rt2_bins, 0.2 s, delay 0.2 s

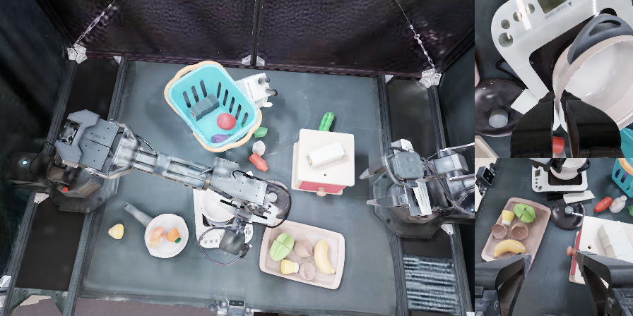R -37 -263 242, -11 64 -76, 99 16 0, 48. L -69 13 90, 4 16 -99, 26 95 17, 5. Camera -234 21 923, 34 1 -94, 7 -100 2

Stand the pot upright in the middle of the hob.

0 128 128 128 128 128 128 63 128 128 128 129 128 128 152
